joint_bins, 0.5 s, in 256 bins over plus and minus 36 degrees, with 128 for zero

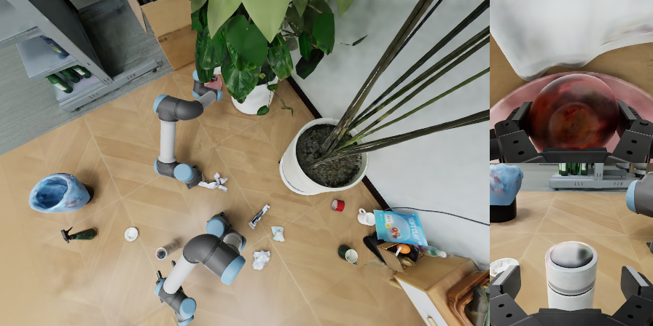R joints -339 -88 120 -72 -156 143, -343 -240 247, -4 97 -25, 100 5 0, 85. L joints -139 -41 82 -166 -90 0, 547 856 51, 43 38 -82, 65 -76 0, 66. Camera 222 -190 1437, 12 19 -97, 85 -53 0

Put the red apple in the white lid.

128 128 128 128 128 128 255 129 112 132 140 128 128 78
